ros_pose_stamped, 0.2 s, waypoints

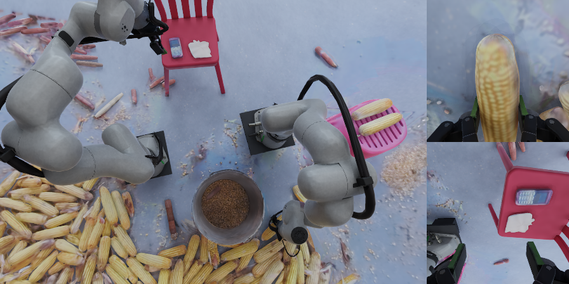R -401 -111 510, 0 26 -97, -100 0 0, 84. L 462 249 16, 0 -1 -100, 89 46 0, 52. Camera 220 -47 1388, -20 5 -98, 23 97 0
right_pose: {position: {x: -0.4008, y: -0.1108, z: 0.5099}, orientation: {x: -0.703, y: 0.700, z: 0.091, w: 0.094}}
right_gripper: {position: 0.0844}
left_pose: {position: {x: 0.4624, y: 0.2487, z: 0.0162}, orientation: {x: 0.519, y: 0.855, z: -0.002, w: 0.002}}
left_gripper: {position: 0.0522}

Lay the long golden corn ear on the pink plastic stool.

right_pose: {position: {x: -0.4009, y: -0.1109, z: 0.5100}, orientation: {x: -0.703, y: 0.699, z: 0.091, w: 0.094}}
right_gripper: {position: 0.0838}
left_pose: {position: {x: 0.4594, y: 0.2522, z: 0.0853}, orientation: {x: 0.520, y: 0.854, z: -0.004, w: 0.000}}
left_gripper: {position: 0.0117}
